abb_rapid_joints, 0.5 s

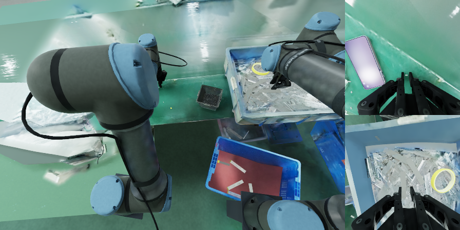R joints -82 -103 -105 -63 90 -86, 554 -337 125, 0 3 -100, 100 7 0, 29. L joints -80 -115 -107 -49 90 -37, 580 243 13, 0 0 -100, 73 -69 1, 18. Camera 27 32 775, 44 12 -89, 13 -99 -7
T_ROB_R: MoveAbsJ [-81.9,-103.1,-104.9,-62.5,90.0,-86.2], vmax, fine, tool0;
T_ROB_R: g_MoveTo 28.7;
T_ROB_L: MoveAbsJ [-80.0,-115.4,-107.5,-48.7,89.6,-37.0], vmax, fine, tool0;
T_ROB_L: g_MoveTo 17.9;

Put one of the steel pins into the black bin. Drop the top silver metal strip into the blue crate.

T_ROB_R: MoveAbsJ [-81.1,-102.4,-105.5,-63.3,88.7,-87.3], vmax, fine, tool0;
T_ROB_R: g_MoveTo 28.1;
